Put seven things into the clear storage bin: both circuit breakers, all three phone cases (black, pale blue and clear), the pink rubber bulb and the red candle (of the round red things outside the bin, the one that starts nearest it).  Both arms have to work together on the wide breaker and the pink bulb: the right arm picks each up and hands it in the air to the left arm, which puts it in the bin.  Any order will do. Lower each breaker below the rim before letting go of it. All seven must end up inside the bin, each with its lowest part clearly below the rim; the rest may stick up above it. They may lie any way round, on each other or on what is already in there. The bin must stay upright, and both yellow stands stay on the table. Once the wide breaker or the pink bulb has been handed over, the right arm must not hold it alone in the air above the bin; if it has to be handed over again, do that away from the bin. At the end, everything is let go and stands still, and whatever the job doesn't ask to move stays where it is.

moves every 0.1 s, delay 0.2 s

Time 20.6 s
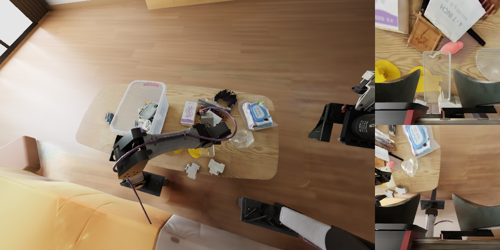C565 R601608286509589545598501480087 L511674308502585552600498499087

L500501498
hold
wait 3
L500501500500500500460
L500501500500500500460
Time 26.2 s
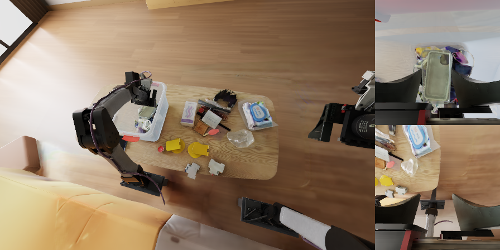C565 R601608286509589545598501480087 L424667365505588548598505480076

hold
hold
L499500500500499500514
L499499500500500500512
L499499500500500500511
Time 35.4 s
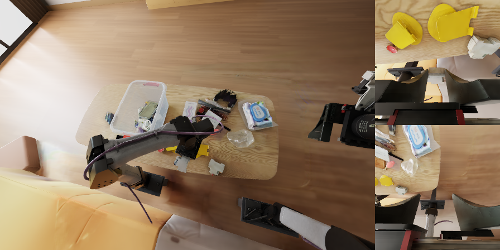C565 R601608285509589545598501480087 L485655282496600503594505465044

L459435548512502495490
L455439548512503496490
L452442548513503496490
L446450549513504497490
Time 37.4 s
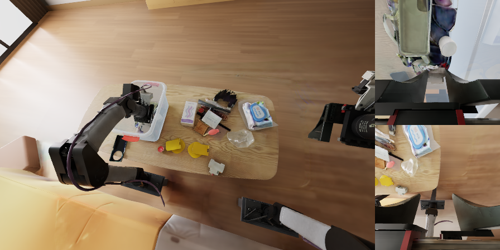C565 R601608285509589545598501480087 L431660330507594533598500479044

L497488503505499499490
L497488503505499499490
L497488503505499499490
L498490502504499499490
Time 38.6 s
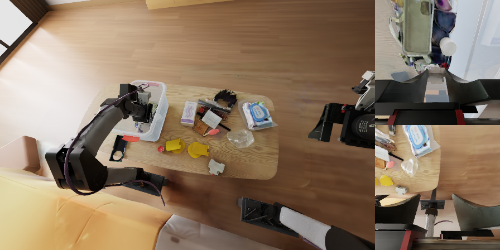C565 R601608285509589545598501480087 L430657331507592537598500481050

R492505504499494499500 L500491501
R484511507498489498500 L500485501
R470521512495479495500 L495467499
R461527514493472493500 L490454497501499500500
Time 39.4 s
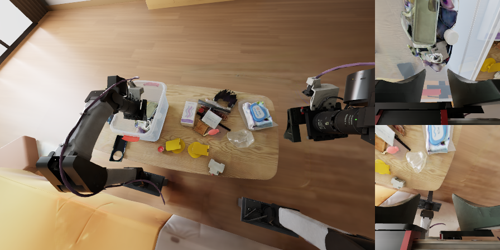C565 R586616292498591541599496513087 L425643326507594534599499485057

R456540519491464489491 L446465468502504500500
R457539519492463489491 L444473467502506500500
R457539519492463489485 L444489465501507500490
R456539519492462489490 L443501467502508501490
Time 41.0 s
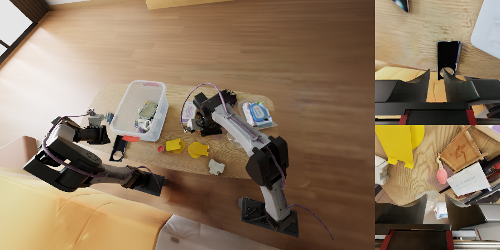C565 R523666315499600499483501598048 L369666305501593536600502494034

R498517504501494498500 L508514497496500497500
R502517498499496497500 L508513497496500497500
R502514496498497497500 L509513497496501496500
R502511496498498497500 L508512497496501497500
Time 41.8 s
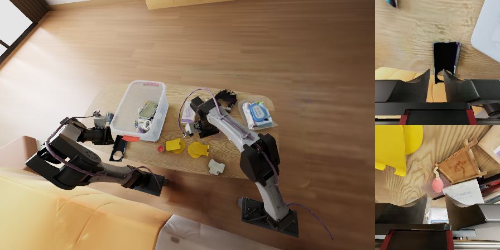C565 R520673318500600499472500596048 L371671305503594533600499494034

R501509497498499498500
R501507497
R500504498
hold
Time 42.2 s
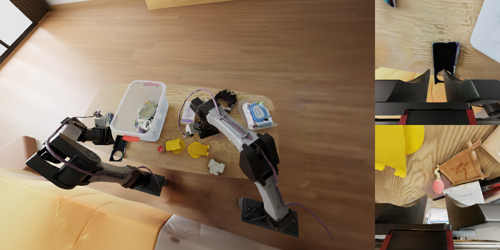C565 R520674317501600498471502596048 L371672305503594533600499494034

hold
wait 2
R497501501 L497505500
R493503502 L495509500
R493504502 L492513500
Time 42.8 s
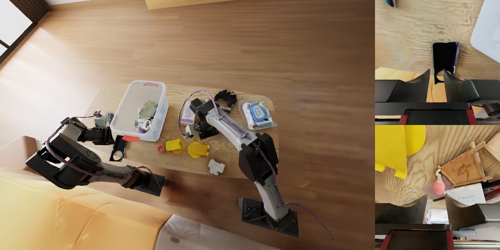C565 R520675317502600498470503595048 L371672305504595532600498494034

R494502503 L491514499
R495498505 L493512498
R496498506503501502500 L495511498
R496500504 L496510497
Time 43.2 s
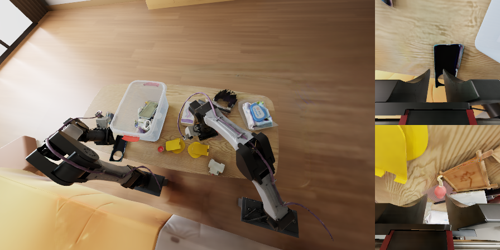C565 R520678316503600496469505595048 L370676306504595532600498493034

R498502502 L496510497
R499504500 L496510497
R500505499 L496510497
R499505500 L496506497
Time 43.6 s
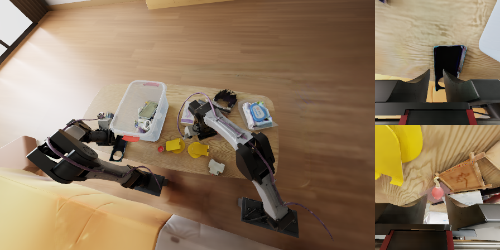C565 R518679317501600498469502595048 L370679306504595532600498493034

R500506499 L496503497
R499506499 L495501498
R500507498 L495500498
R500505499 L495500498
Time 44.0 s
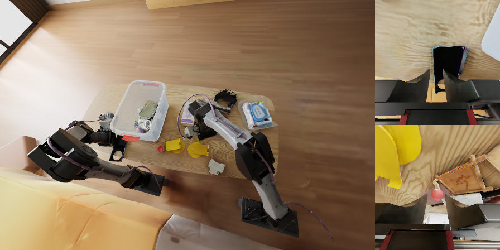C565 R518681318501600498469502595048 L371681305505595532600497493034

R500503499 L495500498
L496500499
hold
hold
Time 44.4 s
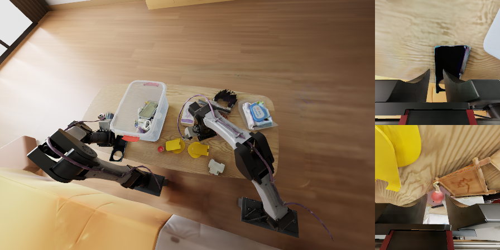C565 R518682317501600498469502595048 L370681305504595532600498494034

hold
hold
R500500500500501500460 L500500500500500500466
R500500500500500500460 L500500500500500500466
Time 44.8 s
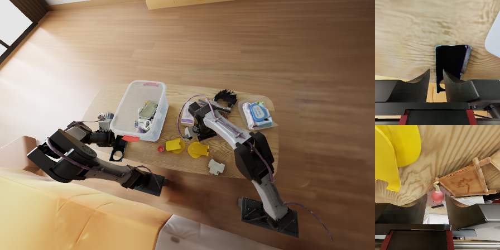C565 R518682317501600498469502595048 L369681305504595532600499493034

R500500500500500500470 L500500500500500500485
R500500500500500500476
R500500500500500500476
R500500500500500500476
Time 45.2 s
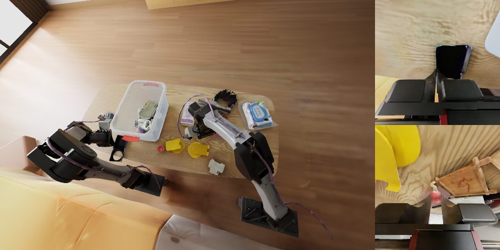C565 R518682317502600498470502595024 L369681305504595532600499493001

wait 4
R501499498 L500494500
R501498496 L500487501
R502490494 L497470504
R503483492 L491452508
R501471492497506504490 L479432523503501505499
R500460493496511507490 L472420533505502507499
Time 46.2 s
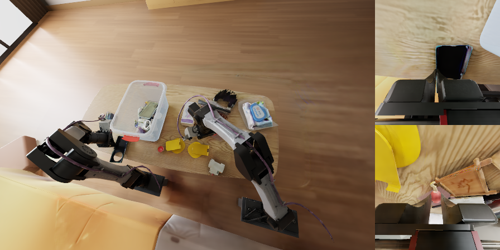C565 R518682317503600499469502595024 L371679303508596528600493493002

R490450502496521515490 L471418540505502507499
R483446508496529521490 L476425544503503505499
R482451509493536523490 L489434547501503502499
R482461506489539523490 L497436548501502502499
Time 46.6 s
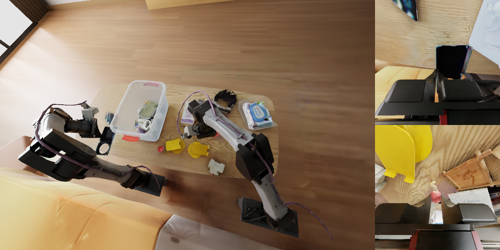C565 R518673313500600492479508598024 L363655311506595531600497492002

R477470502486540523490 L514440548502502503499
R473471499484541524490 L526445548502501504499
R469468500483541524490 L545459544501500504499
R468465500482541524490 L555471542500499504499
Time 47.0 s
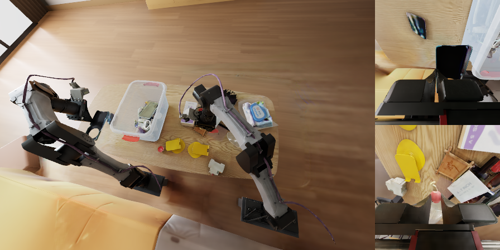C565 R513662316476596488515516598024 L363635327508595531599496486002

R466465503480540524490 L564484536498498504499
R466464504479540523490 L566490534498497504499
R466461507478540523490 L565500533498495505499
R466460509476540523490 L563505534499495506499
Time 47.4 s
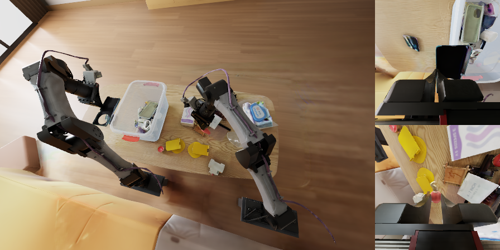C565 R505656316456589487543533584024 L380628340508595531598499480002

R468457506473539522490 L557520534498494506499
R471445504473539522490 L551534532496494506499
R471433506475538522490 L540550528494494506499
R473428505475537522490 L532559524494494507499
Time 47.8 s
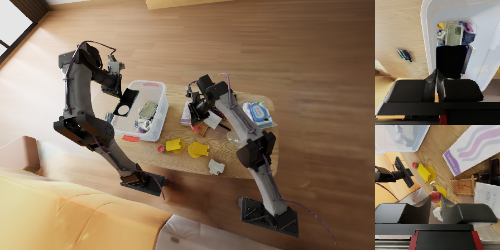C565 R492654322435575494564559549024 L405630354504595531597504477002

R476434504477533520490 L518557517494495507499
R479443501477530518490 L508552511495495507499
R486453499481523514490 L498537507497496506499
R490459496484517511490 L493525504498497505499
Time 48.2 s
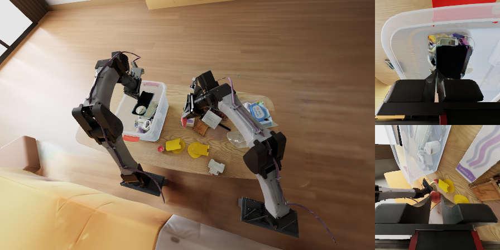C565 R483643327423563507563576516024 L415647363501596527597505477002

R494464494491510507490 L494514503499498504499
R498466495497505505490 L494509503500498503499
R500467495502502504490 L496506501500498503499
R501467496504501504490 L497504500499498503499
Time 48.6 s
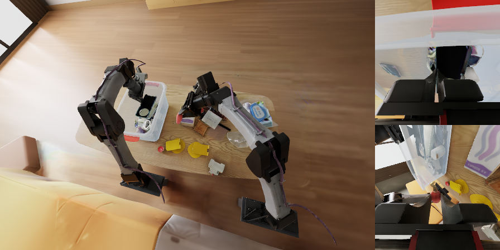C565 R479639329419558512557581487024 L415658365498597525597507479002

R502468496505500504490 L497502499499498503499
R502468496506500504490 L497501500499498503499
R502471496505500503490 L497500500499498503499
R501480497504500502490 L497500500499498503499
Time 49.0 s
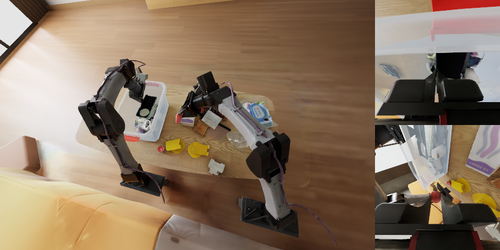C565 R479637328419557512556582485024 L415659365498597525597508479002

R500493499 L498499500
R500502500 L498497501
R500505501 L499497501
R499505500 L500497502
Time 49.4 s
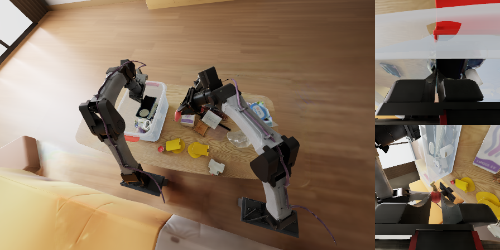C565 R479630328418554515553584489024 L414660365496597524598509480002

R499505500 L500497502
R500505501 L500497502
R500505501 L500498501
R500505501
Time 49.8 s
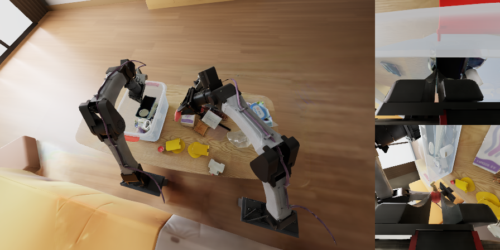C565 R479630328418554515553584489024 L413660365495597524598510481002

R500505501
R500505500
R500504500
R500504500
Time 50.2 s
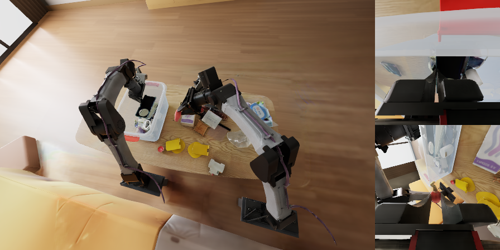C565 R479630328418555515553584488024 L413660365495597524598510481002

R499502501
R500502501
R499502501
R499502501
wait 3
L500503500
L500505500
L500507500
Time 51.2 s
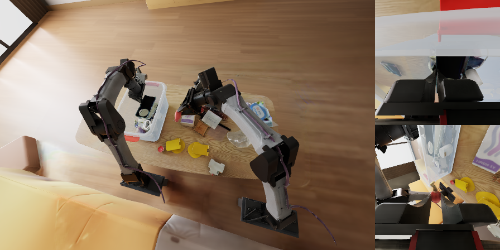C565 R479630327418555515554584488024 L413660365495597524598510481002

L500509500
R500497500 L500509499500500500515
R500497500 L501509497499500500515
R500497500 L501508496498500500511
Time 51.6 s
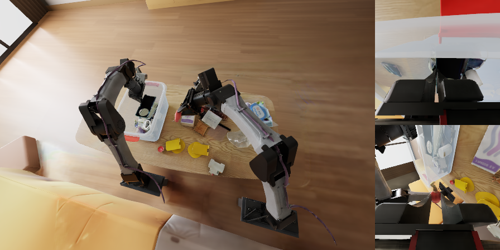C565 R479631328418555514554583488024 L413660366495597526598511481003

R500497501 L500506496
R500497501 L502501495
R500497500 L505496493
L509483490500500498500
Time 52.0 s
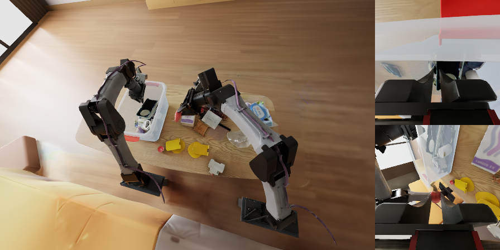C565 R479631328418555515554583488024 L413660366495597526598511481015

L513471489502500497500
L523456485507499491500
L532443481513498485500
L544438469516497480500
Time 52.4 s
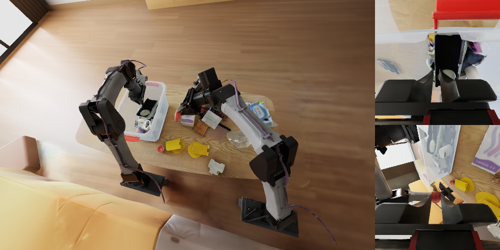C565 R479631328418555515554584488024 L414660362495598520598509481015

L552445457515497478500
L558457453512498477507
L560465450510498477508
L560469449509498477516
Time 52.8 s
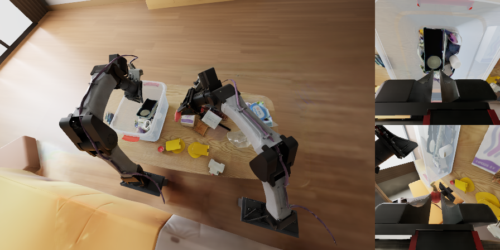C565 R479631328418555515554584488024 L424641353509593535599496485017

L560470448509497477512
L560471448509497477517
L559474447508497477511
L559480448507496478512
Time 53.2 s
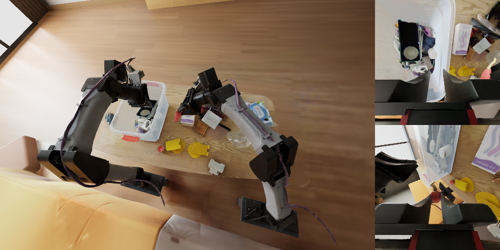C565 R479631328418555515554584488024 L442631338526584547596478486036

L558485449506496478506
L552494456504495480500
L543502464502493483500
L530510477500493488500
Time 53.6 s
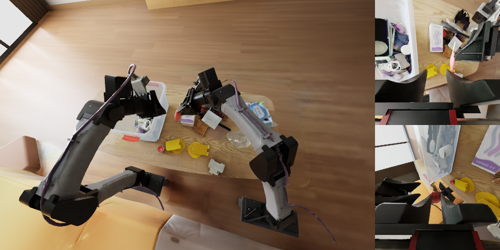C565 R479631328418555515554584488024 L460623324542572556591462481050

L520514486499493492500
L509511494499493496500
L502508496499495498500
L499504498500497499500
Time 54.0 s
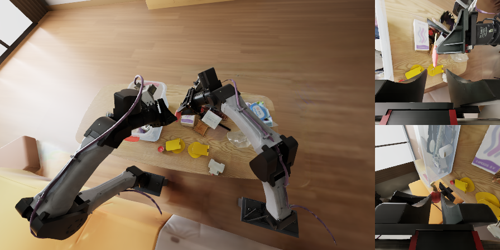C565 R479631328418555515554584488024 L474624315551562559584449482050

L499504497
L499504497
L499504497
L499503497
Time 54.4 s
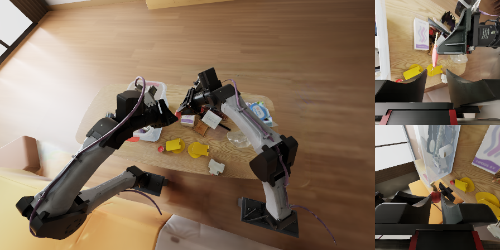C565 R479631328418555515554584488024 L474624315549563560584448485050

L500502498
hold
hold
hold
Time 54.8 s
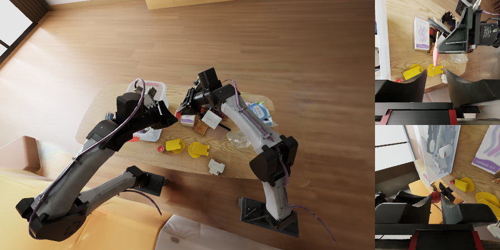C565 R479631328418555515554584488024 L474625315549562561584448485050

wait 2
L505506506
L510512513
L511517515
L510521513497499502500
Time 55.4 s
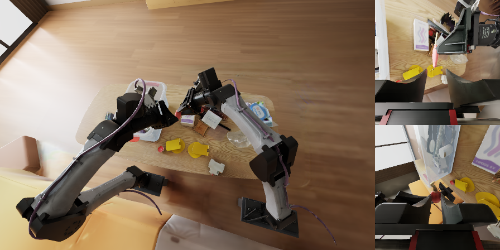C565 R479631328418555515554584488024 L474625315550561562584447484050

L508517510
L507513509
L504511507
L503509505
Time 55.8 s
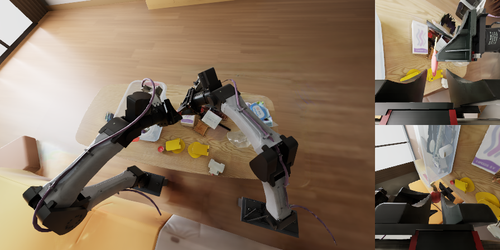C565 R479631328418555515554584488024 L478629320550561562584447484050

L501507503
L501505502
L501505502
L501505502
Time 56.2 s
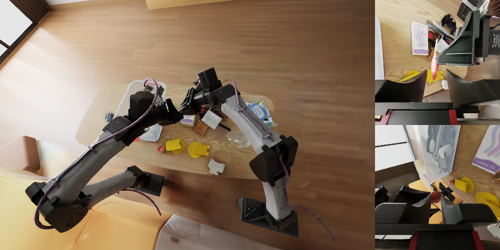C565 R479631328418555515554583488024 L479631321549561562584448485050

L501505501
L500504501
L500502500
hold
hold
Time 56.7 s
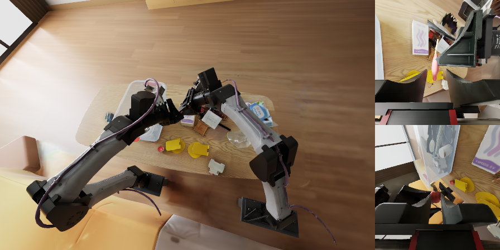C565 R479631328418555515554583488024 L479632321549562562584448485050

hold
L500501500500500500460
L500500500500500500460
L500501500500500500468
L501499500500501499488
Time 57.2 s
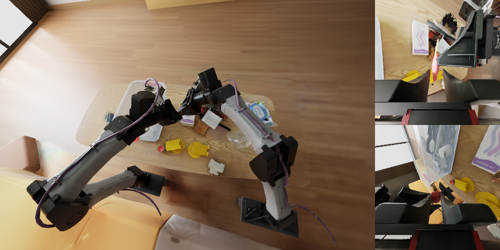C565 R479631328418555515554583488024 L479632322548562562584448486022

L501499500500501499490
L501499499500501499490
L501499499500501499490
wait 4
R500499500500499501526
R501499500500499501526
R501499500500499501522
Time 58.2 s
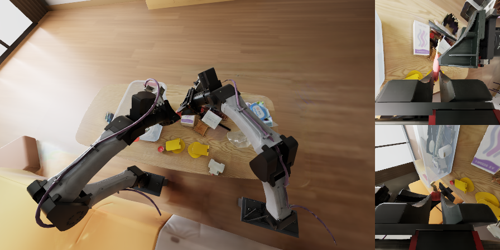C565 R479631328418555515554583488024 L479632322548562562585449486011

hold
R507495499 L497500502
R514492498 L497500502
R523487494501498499500 L494501503
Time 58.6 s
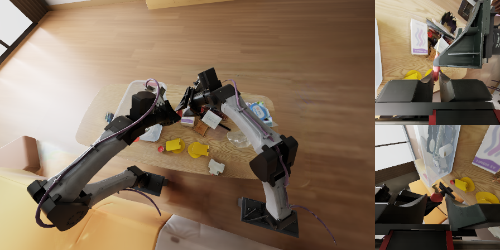C565 R479631327418555514553584488048 L480632321550562560583447485011

R532482492503497499500 L490502504
R534490488510488498500 L477497512500499503490
R531500482515480497500 L465490518500501505490
R524513474521469496500 L453479528500503507490
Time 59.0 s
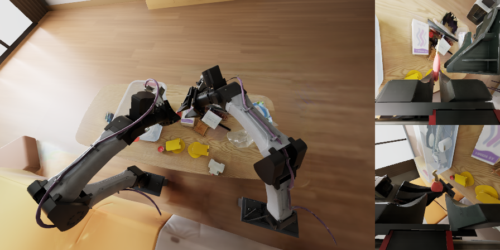C565 R483628324418556511554583487048 L479633321550562561584447485011

R519521470525463495500 L449465537502506507490
R516522471529459497500 L446468542503508508490
R514522474532457498500 L445477542503510509490
R512526476532456498500 L448499541502511510490
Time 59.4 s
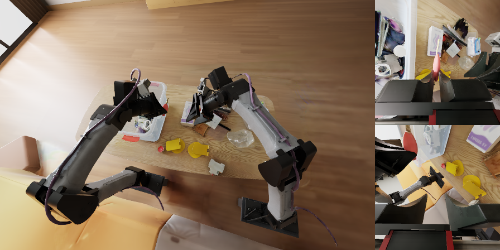C565 R493629312421561494560579512048 L460629331541570559588453494011

R510532476531455498500 L451515541501512510490
R510535476531454497500 L463536537500511510490
R512538477530455495500 L474549535499510510490
R516539476528455493506 L488560530499509510490
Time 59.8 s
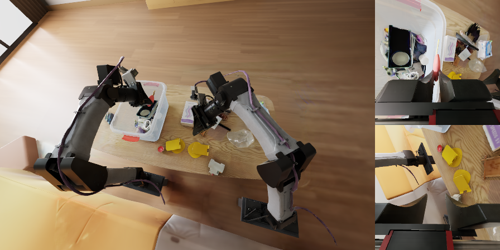C565 R498633300428566478547570554048 L441632344537575554592461492011

R519536474527455492506 L494571523497508510490
R520528474528455494507 L498572511495505509490
R521524474528455494500 L501567505494504509490
R521523475527456493506 L507548499496503507490
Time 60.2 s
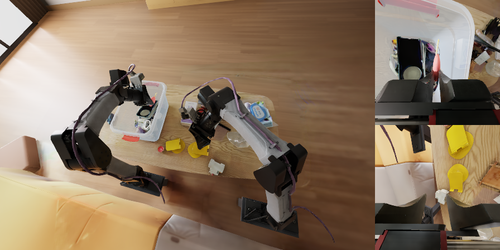C565 R502643289445576466519552583054 L436651355535578552594469484011

R520525477526456493500 L509534498497502505490
R521527478525456491505 L508522497498501503490
R522527478524457490500 L506517498
R522526479524457490500 L504513498
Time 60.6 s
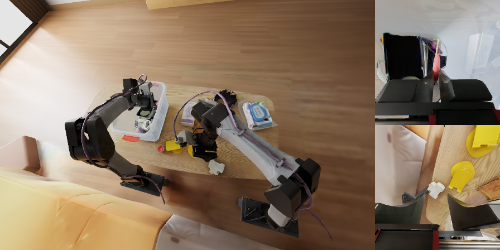C565 R507648279461585465486532594061 L438665355532581549595473483011

R522525480524457490500 L503510498
R521526483523458489500 L502508499
R521526485523459488500 L502507499
R520526490520464488500 L503507499
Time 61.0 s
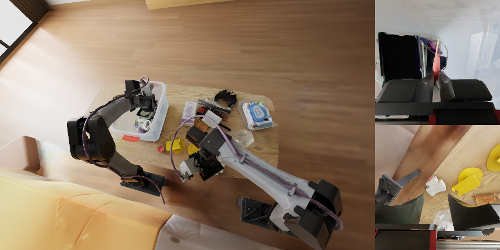C565 R512656268480595474447512584063 L439667355531581549595474482011

R518524494519467489500 L503507499
R514518500515475491500 L502506499
R512513501512481491500 L501503500
R508508505508488493500 L500501500
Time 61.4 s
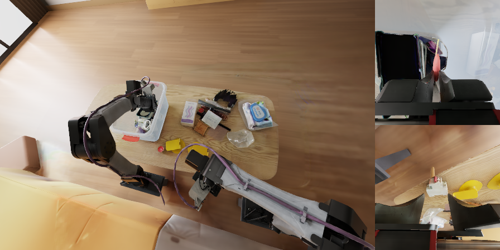C565 R517664261495599491417501556063 L439669355531582548595474482011

R506506505505493495500
R505504506503496496500
R505504504502497496500
R504504504502498497500
